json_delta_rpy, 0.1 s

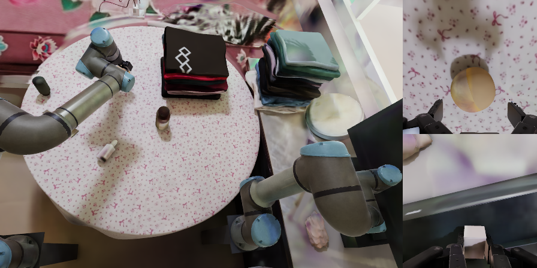R 112 -984 128, -9 -33 -94, 97 -26 0, 28. L 832 112 78, 31 -13 -94, 39 92 0, 87. Camera -8 2 1128, 39 -24 -89, -10 -97 21

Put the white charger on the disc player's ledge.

{"right": {"position": {"x": -0.3, "y": -1.6, "z": -2.6}, "grip": 0.00}, "left": {"grip": 1.00}}
